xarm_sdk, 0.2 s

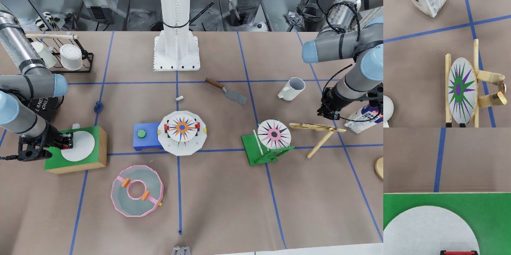R 588 -451 109, 0 0 -100, 10 -99 0, 32. L 525 563 204, -7 20 -98, 98 -17 -10, 12. Camera 852 -1 823, -41 6 -91, 6 100 4
right.set_servo_cartesian([587.8, -451.5, 109.0, 179.8, 0.2, 5.9])
right.set_gripper_position(315)
left.set_servo_cartesian([525.2, 563.0, 204.5, -174.1, -10.4, 79.4])
left.set_gripper_position(119)

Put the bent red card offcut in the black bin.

right.set_servo_cartesian([588.6, -451.5, 129.0, 179.8, 0.1, 5.9])
right.set_gripper_position(0)
left.set_gripper_position(123)
